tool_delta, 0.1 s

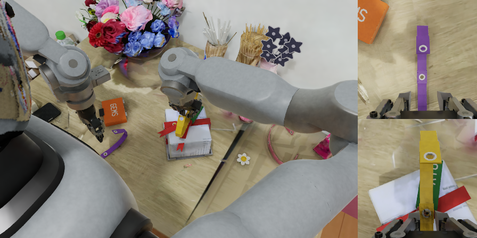R 29 700 526, 10 95 29, 95 -1 -31, 20. L -255 731 466, 0 100 0, 68 0 -74, 35. Camera 848, 0 81 59, 100 0 0

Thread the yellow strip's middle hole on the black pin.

R497500506500500500489 L500500500500500500499
